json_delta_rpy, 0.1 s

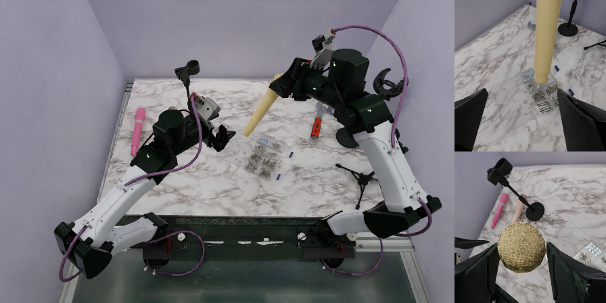R 329 -93 433, 78 57 -27, 41 -78 -47, 50. L 263 63 336, 63 -77 -11, -78 -63 -5, 79. Camera -186 60 936, 51 -1 -86, 0 -100 1

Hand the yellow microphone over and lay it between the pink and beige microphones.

{"right": {"position": {"x": 0.6, "y": 11.4, "z": -9.7}, "rotation": {"roll": 0.8, "pitch": 1.4, "yaw": 1.3}, "grip": 0.12}, "left": {"grip": 0.92}}
